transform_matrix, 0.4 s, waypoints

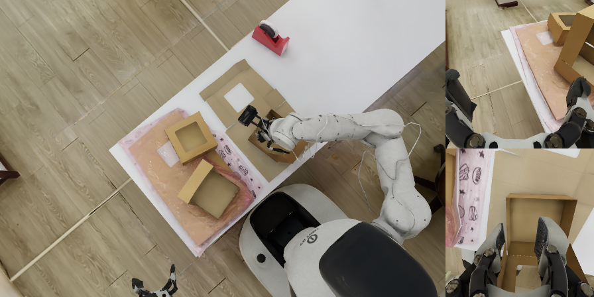R 473 -156 187, 32 9 -94, 21 -98 -2, 40. L 360 448 303, 89 -37 -27, -38 -92 1, 120. Camera 422 77 1420, 8 -6 -100, -67 -74 0
right matrix: 0.925 0.209 0.316 0.473 0.190 -0.978 0.091 -0.156 0.328 -0.024 -0.944 0.187; gripper: 0.040
left matrix: 0.255 -0.382 0.888 0.360 -0.093 -0.924 -0.371 0.448 0.962 0.012 -0.271 0.303; gripper: 0.120

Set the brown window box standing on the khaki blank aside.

right matrix: 0.974 0.182 0.135 0.444 0.180 -0.983 0.025 -0.119 0.137 -0.001 -0.991 0.103
